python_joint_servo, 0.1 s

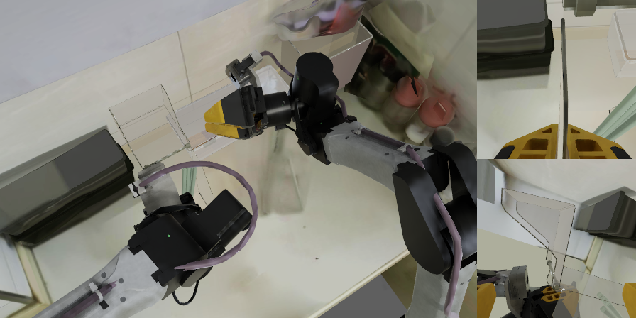R joints 17 116 73 41 -75 67, 403 -15 224, -5 100 0, 36 2 -93, 93. L joints -56 97 75 -56 -47 -71, 292 95 157, 70 29 -66, 36 -93 -4, 2. Camera 56 -1 806, 42 -7 -91, -17 -99 0
right.servo_j([0.301, 2.032, 1.279, 0.715, -1.312, 1.169])
right.gripper.move(0.093)
left.servo_j([-0.979, 1.685, 1.301, -0.970, -0.825, -1.233])
left.gripper.move(0.002)

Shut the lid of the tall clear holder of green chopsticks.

right.servo_j([0.324, 2.039, 1.297, 0.686, -1.286, 1.162])
right.gripper.move(0.094)
left.servo_j([-0.980, 1.685, 1.291, -0.959, -0.839, -1.239])
left.gripper.move(0.000)
